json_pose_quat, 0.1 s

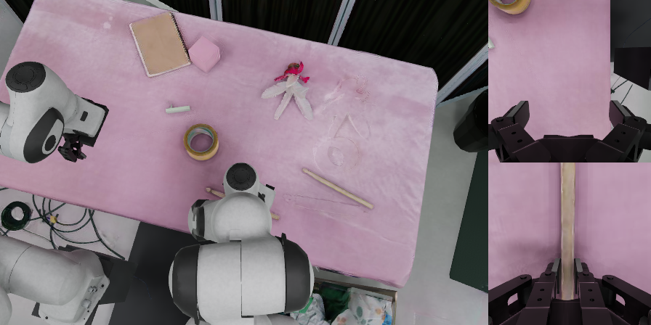R 337 -144 21, 0 0 -100, -100 9 0, 14. L 331 246 301, -2 -2 -100, -100 1 1, 85. Camera 103 -225 1355, 26 8 -96, 29 -96 0
{"right": {"position": [0.337, -0.144, 0.021], "rotation": [0.000, -0.673, 0.740, 0.000], "gripper": 0.014}, "left": {"position": [0.331, 0.246, 0.301], "rotation": [0.011, 0.702, -0.712, 0.001], "gripper": 0.085}}

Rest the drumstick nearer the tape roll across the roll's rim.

{"right": {"position": [0.338, -0.144, 0.039], "rotation": [0.000, -0.672, 0.740, 0.000], "gripper": 0.000}}
